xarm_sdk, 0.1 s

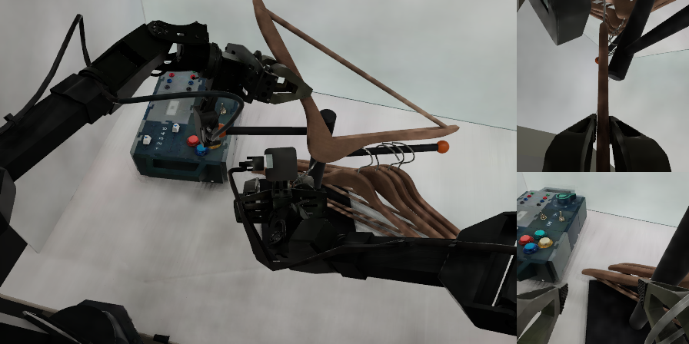R 331 30 203, 85 13 -51, 17 -98 3, 68. L 359 8 411, 27 -85 -46, 80 46 -38, 12. Camera -88 5 835, 56 8 -82, 14 -99 0
right.set_servo_cartesian([331.3, 30.5, 202.9, 176.5, -59.2, 13.1])
right.set_gripper_position(849)
left.set_servo_cartesian([359.5, 8.1, 411.1, -140.3, 53.2, 153.6])
left.set_gripper_position(146)

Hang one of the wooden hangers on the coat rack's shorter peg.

right.set_servo_cartesian([333.9, 4.1, 207.5, 177.9, -59.5, 10.5])
right.set_gripper_position(850)
left.set_servo_cartesian([359.5, 8.0, 411.2, -140.2, 53.1, 153.8])
left.set_gripper_position(0)
